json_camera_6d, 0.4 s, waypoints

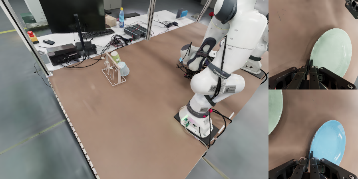R 628 -233 1238, -43 20 88, -48 -87 -3, 5. L 528 -89 1115, 47 62 63, 88 -25 -41, 5. Camera 760, 8 -66 -75
{"right": {"position": [0.628, -0.233, 1.238], "rotation": [-0.764, 0.440, -0.471, -0.484, -0.875, -0.032], "gripper": 0.005}, "left": {"position": [0.528, -0.089, 1.115], "rotation": [0.096, -0.746, 0.659, 0.877, -0.250, -0.410], "gripper": 0.005}}

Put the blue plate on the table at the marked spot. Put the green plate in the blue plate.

{"right": {"position": [0.610, -0.229, 1.242], "rotation": [-0.755, 0.452, -0.475, -0.487, -0.871, -0.055], "gripper": 0.019}, "left": {"position": [0.526, -0.087, 1.115], "rotation": [0.096, -0.744, 0.662, 0.878, -0.249, -0.408], "gripper": 0.000}}
